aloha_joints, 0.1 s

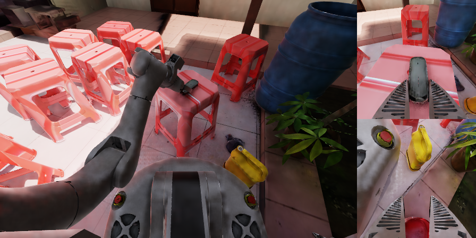R joints -160 -4 22 -155 -9 -19 6, 29 -379 286, 45 -16 -88, 33 -89 33, 65. L joints 25 -5 18 -102 50 74 -67, 640 -13 408, 54 -45 -71, -64 -77 0, 49. Base. Head 0 50. Camera 40 26 881, 64 0 -77, 0 -100 0
[0.433, -0.081, 0.317, -1.779, 0.880, 1.291, -1.176, 0.41, -2.794, -0.062, 0.380, -2.704, -0.149, -0.324, 0.110, 0.54, 0.000, 0.000, 0.000, 0.000, 0.879]

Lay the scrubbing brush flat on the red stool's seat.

[0.437, -0.085, 0.313, -1.775, 0.877, 1.282, -1.169, 0.10, -2.785, -0.006, 0.346, -2.609, -0.096, -0.293, 0.089, 0.54, 0.000, 0.000, 0.000, 0.000, 0.880]
